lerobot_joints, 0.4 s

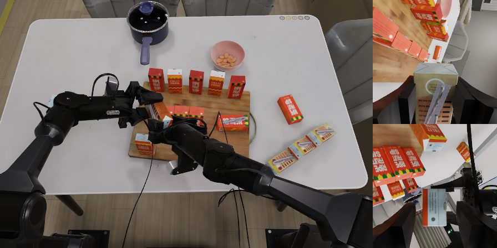R joints 57 88 -64 -49 19 -91, 291 57 240, 65 55 -53, -32 83 47, 54. L joints -3 92 -62 -73 59 6, 351 89 224, 30 -83 -46, 31 -37 88, 43. Camera -9 -1 863, 43 0 -90, -1 -100 0
{"right_j1.pos": 57.2, "right_j2.pos": 87.7, "right_j3.pos": -64.0, "right_j4.pos": -48.8, "right_j5.pos": 19.4, "right_j6.pos": -90.7, "right_grip.pos": 67, "left_j1.pos": -3.1, "left_j2.pos": 92.2, "left_j3.pos": -61.8, "left_j4.pos": -73.0, "left_j5.pos": 58.6, "left_j6.pos": 5.7, "left_grip.pos": 54}

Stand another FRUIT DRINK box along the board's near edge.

{"right_j1.pos": 56.3, "right_j2.pos": 91.0, "right_j3.pos": -66.7, "right_j4.pos": -48.8, "right_j5.pos": 19.3, "right_j6.pos": -91.5, "right_grip.pos": 46, "left_j1.pos": -3.1, "left_j2.pos": 92.2, "left_j3.pos": -61.8, "left_j4.pos": -73.0, "left_j5.pos": 58.6, "left_j6.pos": 5.7, "left_grip.pos": 46}
